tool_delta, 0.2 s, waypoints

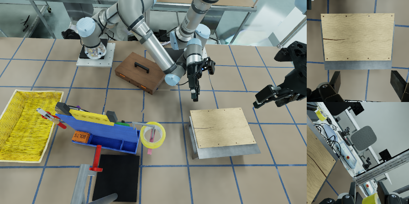R 223 563 341, -7 17 -98, -52 -85 -11, 37. L 398 401 224, 0 100 0, 100 0 9, 76. Camera 813, 5 87 49, 100 -5 0

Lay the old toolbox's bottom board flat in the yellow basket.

R544392484508508461499 L500500500500500500501
